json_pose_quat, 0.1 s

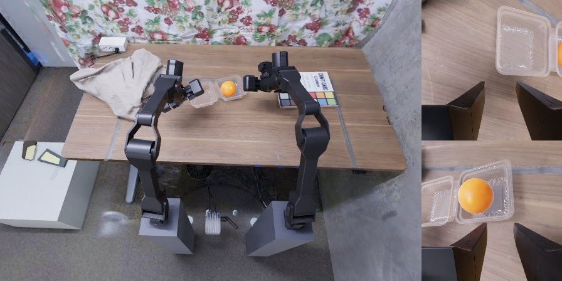R 535 -117 131, 50 45 -74, 27 -89 -36, 26. L 456 177 133, 48 -15 -87, 32 -89 33, 31. Camera -190 46 939, 49 2 -87, 3 -100 -1
{"right": {"position": [0.535, -0.117, 0.131], "rotation": [0.217, -0.929, -0.080, -0.288], "gripper": 0.026}, "left": {"position": [0.456, 0.177, 0.133], "rotation": [0.125, 0.945, 0.198, 0.227], "gripper": 0.031}}

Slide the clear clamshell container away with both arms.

{"done": true}
